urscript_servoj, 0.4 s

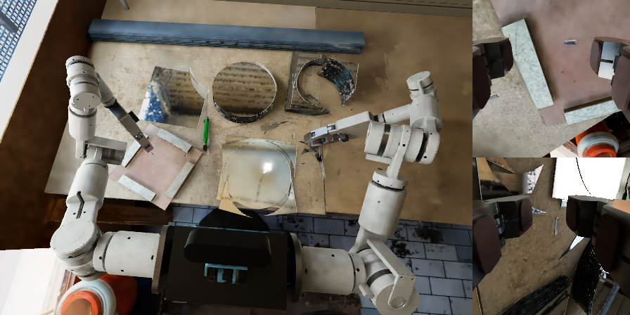R joints -148 -87 65 -60 60 -94 -39, 518 -322 43, -8 73 -68, -4 68 74, 51. L joints -150 -74 113 -107 -71 149 -22, 438 435 91, -7 -2 -100, -68 -73 6, 102. Camera 68 -9 1088, 31 2 -95, 8 -100 1
servoj([-2.5830, -1.5104, 1.1262, -1.0527, 1.0450, -1.6440, -0.6891]) # right
rq_move(126) # right
servoj([-2.6155, -1.2854, 1.9807, -1.8688, -1.2353, 2.5968, -0.3886]) # left
rq_move(0) # left

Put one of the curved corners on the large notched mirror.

servoj([-2.5742, -1.4923, 1.1677, -1.0576, 1.0068, -1.6210, -0.6806]) # right
rq_move(128) # right
